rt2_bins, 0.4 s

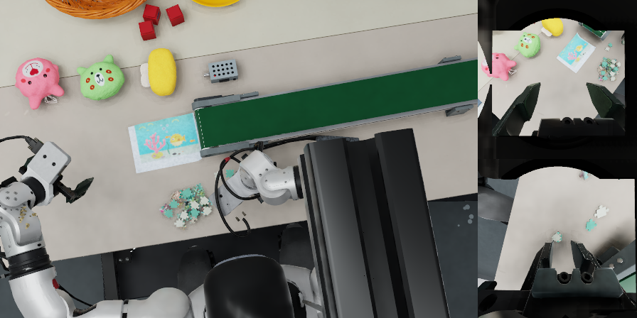R 226 -48 28, 1 -1 -100, 88 48 0, 28. L 300 279 155, 40 -49 -77, -77 -64 1, 76. Camera 89 7 1240, 15 -3 -99, -18 -98 0

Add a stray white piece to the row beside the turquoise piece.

0 126 126 128 128 128 126 164 128 128 128 128 128 128 19
